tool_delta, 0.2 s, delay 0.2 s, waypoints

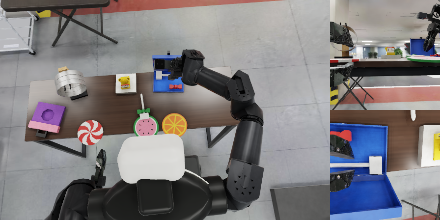R 9 1198 576, -28 93 24, 0 -25 97, 24. L -326 1234 165, 8 -2 100, 0 100 2, 34. Camera 1269, -1 95 30, 100 1 0

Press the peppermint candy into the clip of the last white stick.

R500500500500500500499 L455494489498496500501
